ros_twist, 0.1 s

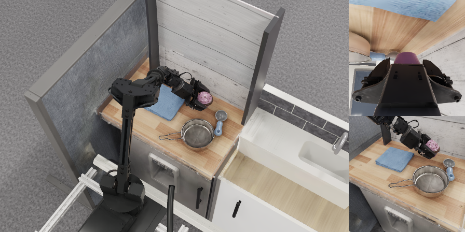R 378 -11 49, 29 -72 -63, 93 37 1, 51. Camera -249 -329 1107, 43 29 -86, 55 -84 -1

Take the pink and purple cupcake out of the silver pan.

twist: {linear: {x: 0.004, y: 0.000, z: -0.042}, angular: {x: 0.04, y: -0.12, z: 0.05}}
gripper: {position: 0.040}
